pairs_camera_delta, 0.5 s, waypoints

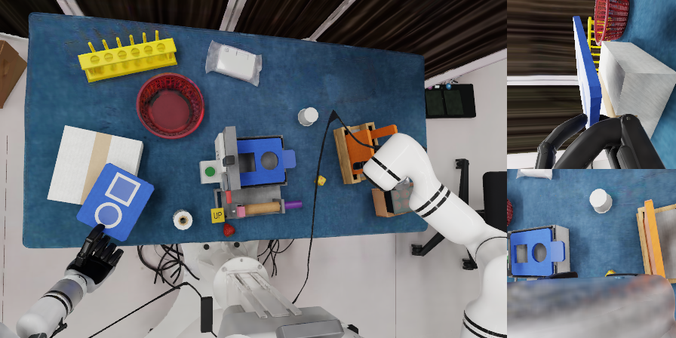R 267 -6 844, -58 -23 78, 80 -1 60, 32, tips -11 96 120, -29 122 146, -26 72 85, -38 80 64, -56 81 57. L -340 125 766, -7 -98 16, -19 17 97, 8, tips 19 99 104, 47 114 133, 41 79 83, 54 82 67, 68 86 54. Camera 949, 25 -6 -97

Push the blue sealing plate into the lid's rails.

R: position x=-103 y=+63 z=-34 rotation rx=-9.5 ry=-30.5 rz=+11.3 grip=+6 thumb thumb_x=+0 thumb_y=+1 thumb_z=-1 index index_x=+0 index_y=+0 index_z=+0 | L: position x=+155 y=+23 z=-28 rotation rx=-15.5 ry=+7.2 rz=+27.8 grip=-8 index index_x=+0 index_y=+0 index_z=+0 middle middle_x=+0 middle_y=+0 middle_z=+0
